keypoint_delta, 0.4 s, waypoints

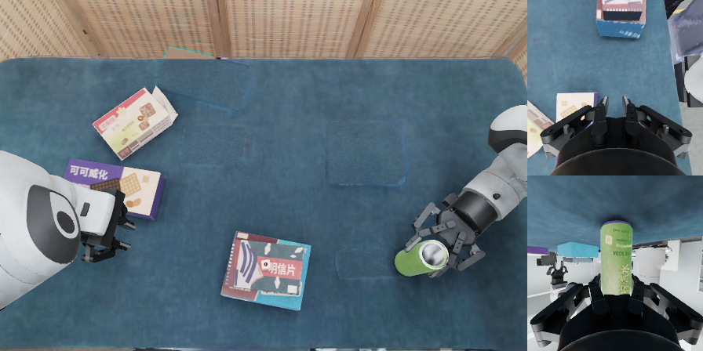R 305 760 111, -75 18 -64, 66 3 -75, 53. L -278 756 156, 25 97 -4, -15 0 -99, 30. Camera 861, 0 94 35, 100 0 0

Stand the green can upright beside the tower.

R505510496531495459481491521 L500500500499500496501500504
